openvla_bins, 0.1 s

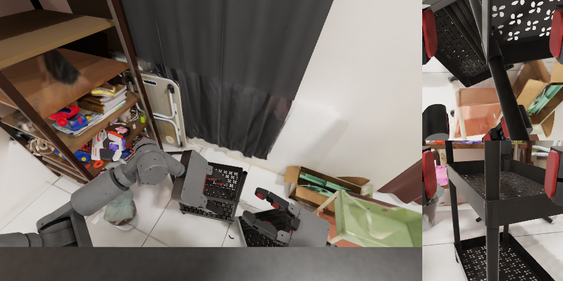R 177 268 779, -82 -42 38, 57 -60 57, 106. L 38 247 818, 47 49 73, 21 -87 45, 106. Base. Camera 1126, 0 -68 -73

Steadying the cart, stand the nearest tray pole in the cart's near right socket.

128 127 127 128 128 128 253 128 127 127 128 128 128 255 128 128 128
